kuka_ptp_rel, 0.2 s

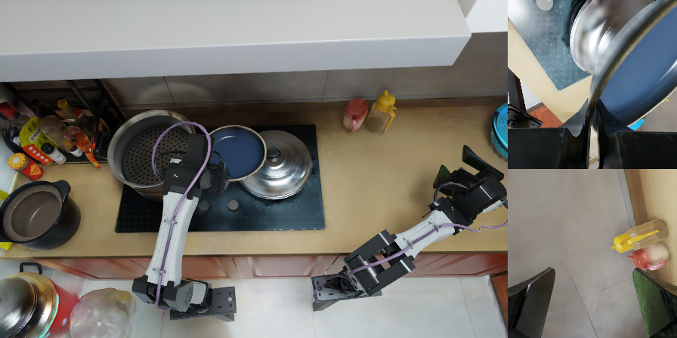R joints -66 78 58 0 -30 90, 270 -556 290, 78 -54 -31, -14 32 -94, 86. L joints -18 83 100 -80 -1 -91, 289 101 306, 44 -12 -89, 85 -26 45, 5. Camera -127 23 1152, 46 0 -89, -11 -99 -5

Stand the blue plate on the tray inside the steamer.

R: GRIP(87.0)
L: PTP_REL {A1 5.27, A2 1.93, A3 5.00, A4 -3.22, A5 1.69, A6 1.78}
L: GRIP(0.0)
